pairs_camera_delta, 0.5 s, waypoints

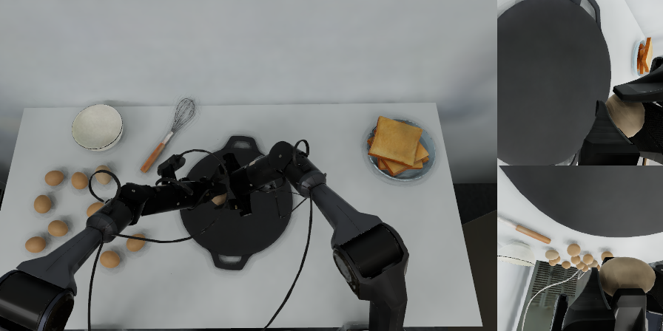R -75 68 907, -71 37 60, 29 93 -22, 55. L -78 61 908, 70 -5 71, 65 -35 -67, 41. Camera 985, -1 -36 -93

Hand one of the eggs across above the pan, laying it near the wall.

R: position x=+1 y=-1 z=+2 rotation rx=+0.6 ry=+0.1 rz=+0.3 grip=-5 | L: position x=-1 y=-1 z=+0 rotation rx=+0.2 ry=+0.1 rz=-0.2 grip=+18
